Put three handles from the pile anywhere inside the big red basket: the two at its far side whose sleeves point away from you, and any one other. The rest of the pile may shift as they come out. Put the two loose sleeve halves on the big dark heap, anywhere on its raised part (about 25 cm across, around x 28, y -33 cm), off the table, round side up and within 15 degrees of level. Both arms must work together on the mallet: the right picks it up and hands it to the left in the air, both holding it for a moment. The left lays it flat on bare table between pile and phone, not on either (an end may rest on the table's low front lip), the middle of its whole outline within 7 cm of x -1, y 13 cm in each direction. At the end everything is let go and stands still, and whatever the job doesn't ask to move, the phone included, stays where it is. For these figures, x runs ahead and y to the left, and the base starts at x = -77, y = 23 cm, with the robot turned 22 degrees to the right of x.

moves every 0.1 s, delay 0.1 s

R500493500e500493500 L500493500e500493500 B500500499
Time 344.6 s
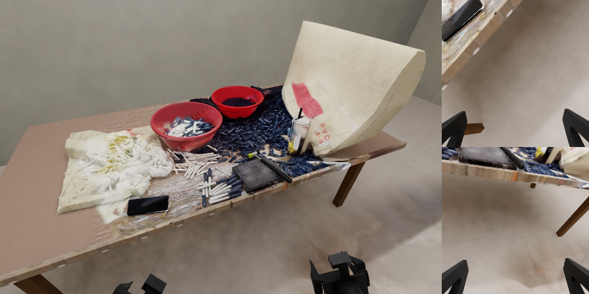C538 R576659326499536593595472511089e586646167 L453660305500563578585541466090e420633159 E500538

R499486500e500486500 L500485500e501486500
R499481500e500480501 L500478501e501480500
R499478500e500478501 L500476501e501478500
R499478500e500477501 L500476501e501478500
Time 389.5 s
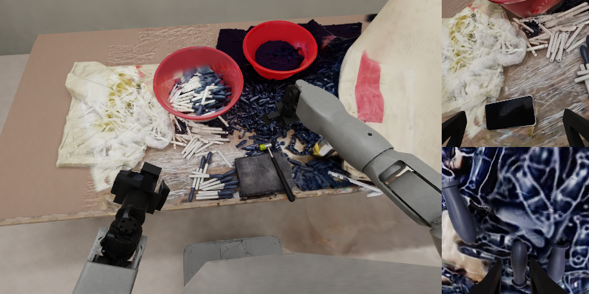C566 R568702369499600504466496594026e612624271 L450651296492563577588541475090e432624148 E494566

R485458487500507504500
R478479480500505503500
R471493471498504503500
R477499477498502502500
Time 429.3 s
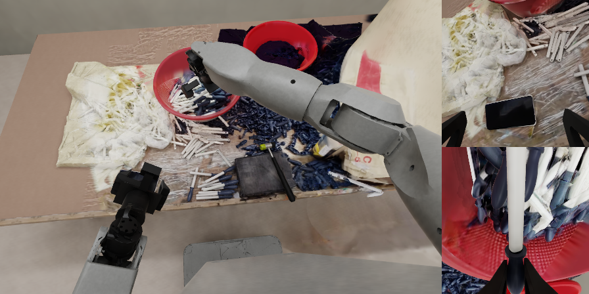C566 R498664385514595529450481585016e576601304 L450651296492563577588541475090e432624148 E494566

R496520495499504502500
R499514498499504501500
R499510500499503501500
R498508501500502501500
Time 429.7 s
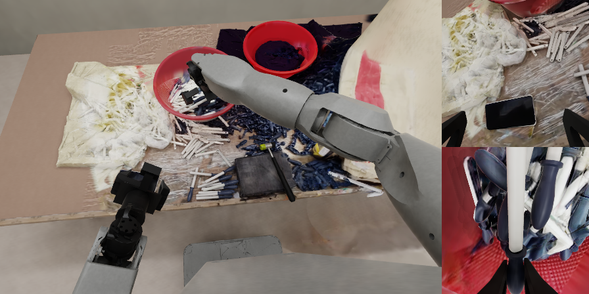C566 R498673384514595527455482587016e573605301 L450651296492563577588541475090e432624148 E494566

R497507499
R499508498499502501500
R499505498
R499505499
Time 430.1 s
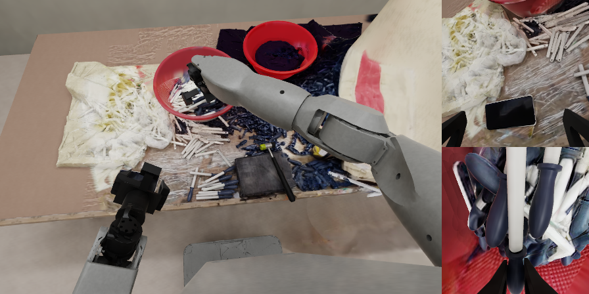C566 R497675384514595528457481588016e571606300 L450651296492563577588541475090e432624148 E494566

R499505499
R499507498
R500505497
R501503497
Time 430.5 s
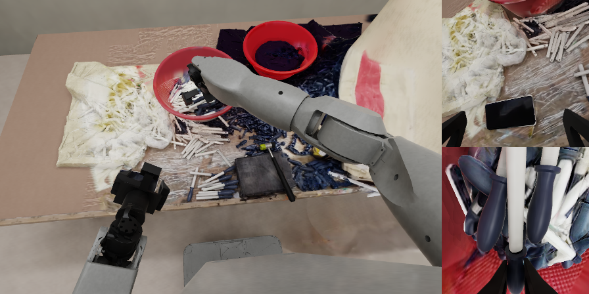C566 R497676385514595528458480588016e571606300 L450651296492563577588541475090e432624148 E494566

R500501498
hold
hold
hold
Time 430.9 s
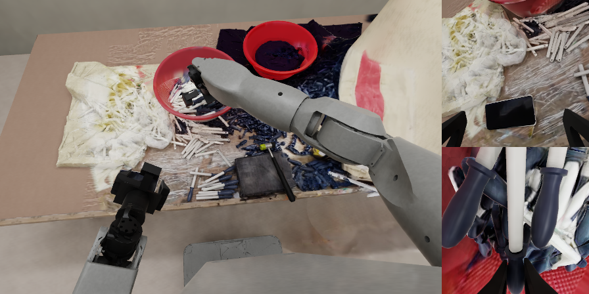C566 R497677384514595527458481589016e571607300 L450651296492563577588541475090e432624148 E494566

hold
hold
hold
hold
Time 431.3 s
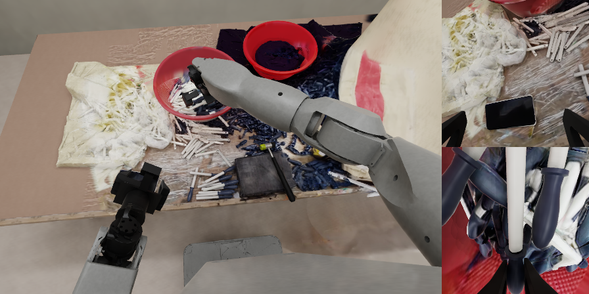C566 R497677384514595527458481589015e571607300 L450651296492563577588541475090e432624148 E494566

R500498500500500500527
R499498500500500500527
R501489499501497499518
R502479498501494499500
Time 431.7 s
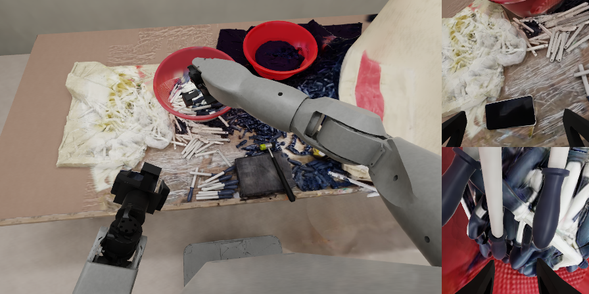C566 R497677384514595527458481589040e572606300 L450651296492563577588541475090e432624148 E494566

R505463494501487498500
R512450496502484498500
R522458492503484498500
R529473486504485498500
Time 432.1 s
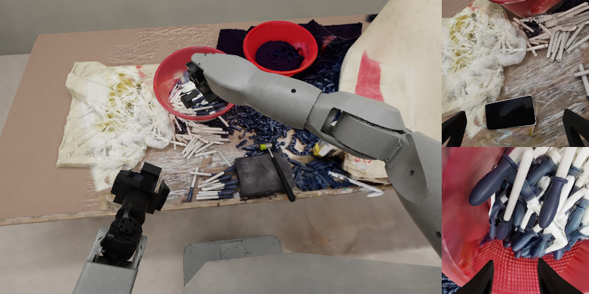C566 R497665379510595529442481579041e581604302 L450651296492563577588541475090e432624148 E494566

R528488481502488497500
R529500475500489497500
R528500475501489498500
R528499472501488498500
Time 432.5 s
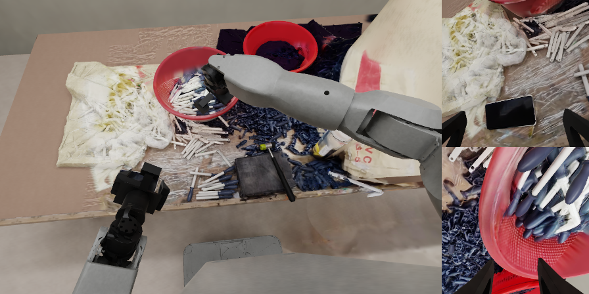C566 R506660372507594533428481567041e597601301 L450651296492563577588541475090e432624148 E494566

R521500483501493498500
R522502484501493498500
R524503480501490498500
R524503471500486499500
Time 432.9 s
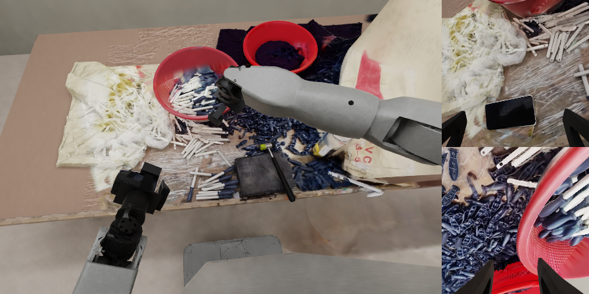C566 R514660362503593536418482554041e610601296 L450651296492563577588541475090e432624148 E494566

R522504482500493499500
R523506485498493498500
R524507481496490498500
R520507477495488498500
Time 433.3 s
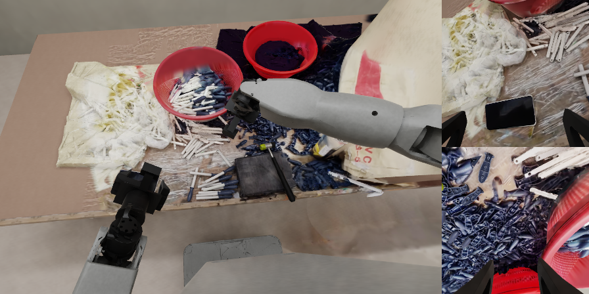C566 R522663355501594533412485545041e620600292 L450651296492563577588541475090e432624148 E494566

R523510477495489498500
R526514477495488498500
R525514478496489498500
R525513476495489497500e522498483
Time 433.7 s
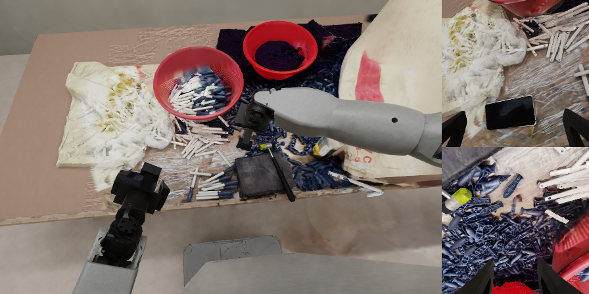C566 R529668346498596527405490530041e628598288 L450651296492563577588541475090e432624148 E494566

R524513475495488497500e521498483
R522513476495489498500
R523514476495489498500
R525513477495488498500
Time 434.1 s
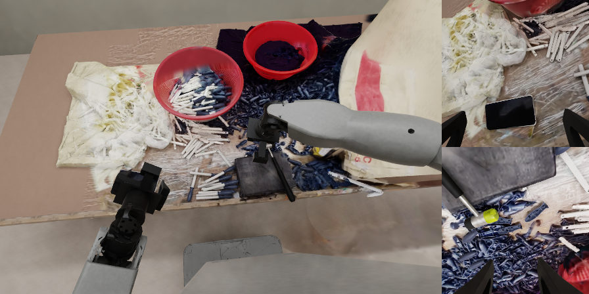C566 R537674336497598519401494514041e636597283 L450651296492563577588541475090e432624148 E494566

R523511479496489498500
R524512478496489498500
R524513476495488498500
R523512477495489498500
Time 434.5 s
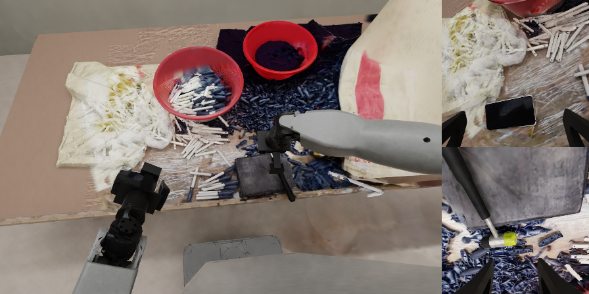C566 R545679327497599512400497498041e642595278 L450651296492563577588541475090e432624148 E494566

R523512479496490497500
R519510481497490498500
R516508482497491499500e510499486
R511504489498495499500e507502489
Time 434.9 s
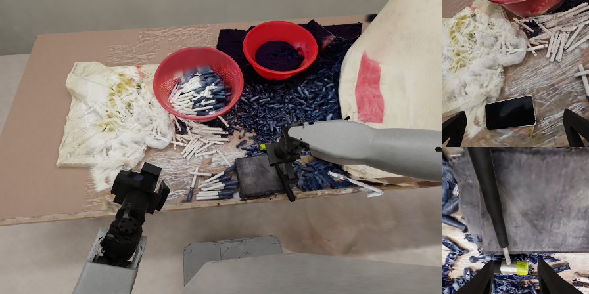C566 R553684319498600506401499483041e647593274 L450651296492563577588541475090e432624148 E494566

R509504490498496499500
R508504490498495499500
R508503491498496500500
R508502493499497499500
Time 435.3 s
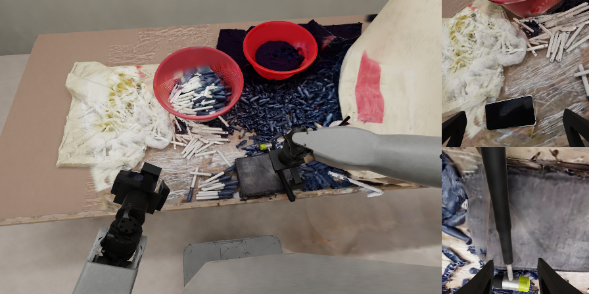C566 R556687315499600503403500476041e649593271 L450651296492563577588541475090e432624148 E494566

R508501496499497499500
R506502495499497500500
R505502495499497500500
R507502494
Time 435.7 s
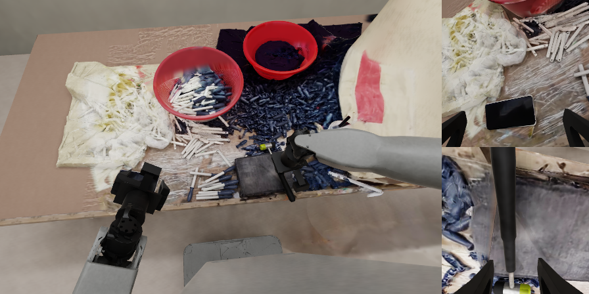C566 R558688313499600501404500473041e650593270 L450651296492563577588541475090e432624148 E494566

R505501494499498499500
R503500497
R502499499
R501498500
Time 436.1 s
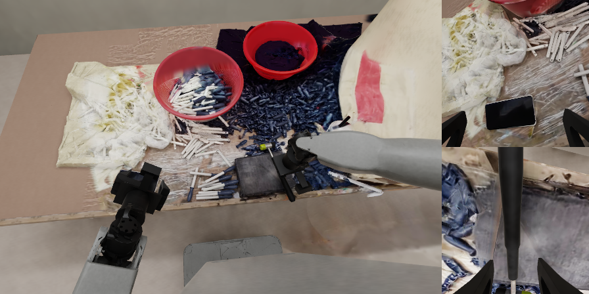C566 R560689311500600500404500471041e651593270 L450651296492563577588541475090e432624148 E494566

hold
hold
R501498500
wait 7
R500507501
R501514501
R501520500
R501521499
